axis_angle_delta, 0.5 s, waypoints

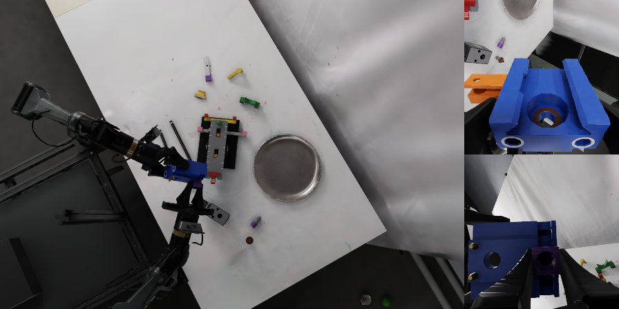R 254 -96 327, 69 69 23, 69 -51 -52, 26. L 232 -27 352, 53 -71 -46, 56 -11 82, 99. Camera 310 -223 1442, 8 14 -99, 88 -48 0

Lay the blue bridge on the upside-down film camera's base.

right position: 0.0 0.0 0.0; gripper: 1.2
left position: 0.0 0.0 0.3; rotation: -0.87 -0.50 -0.01 1.0; gripper: 10.0
